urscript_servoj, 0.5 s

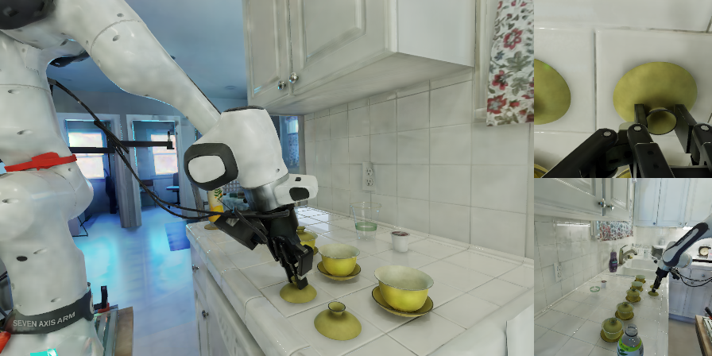R joints -14 -8 -13 -153 21 159 -48, 426 -208 31, 29 1 -96, -4 100 0, 28. Camera 149 -623 280, 47 88 -9, 88 -47 -5
servoj([-0.2501, -0.1348, -0.2250, -2.6759, 0.3584, 2.7793, -0.8374])
rq_move(173)

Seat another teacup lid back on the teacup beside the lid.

servoj([-0.3040, -0.3160, -0.1975, -2.6205, 0.1805, 2.5568, -0.6781])
rq_move(255)
